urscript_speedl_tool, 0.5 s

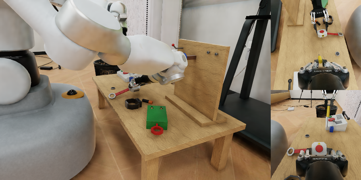R -2 290 802, -42 53 74, 87 0 50, 52. L -44 211 967, 19 89 -41, -94 4 -35, 13. Camera 559, 0 36 93, 100 0 0

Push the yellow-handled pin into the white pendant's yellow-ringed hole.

speedl(in_tool([0.008, -0.004, 0.003, -0.02, 0.12, 0.01]), a=5) # right
rq_move(153) # right
speedl(in_tool([0.043, 0.066, 0.021, 0.13, 0.92, -0.22]), a=5) # left
rq_move(255) # left
